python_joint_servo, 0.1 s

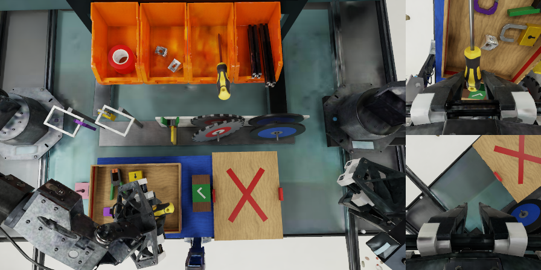R joints 49 -25 28 -1 72 0, -209 -285 241, -20 17 -96, 66 76 0, 20. L joints -36 13 4 14 64 122, -228 81 147, 8 -25 -97, 96 27 1, 27. Camera -147 -6 682, 16 -2 -99, -2 -100 2
right.servo_j([0.861, -0.443, 0.483, -0.010, 1.260, 0.004])
right.gripper.move(0.020)
left.servo_j([-0.629, 0.233, 0.065, 0.247, 1.124, 2.135])
left.gripper.move(0.027)

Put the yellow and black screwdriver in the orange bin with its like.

left.servo_j([-0.589, 0.141, -0.063, 0.225, 1.302, 2.207])
left.gripper.move(0.000)
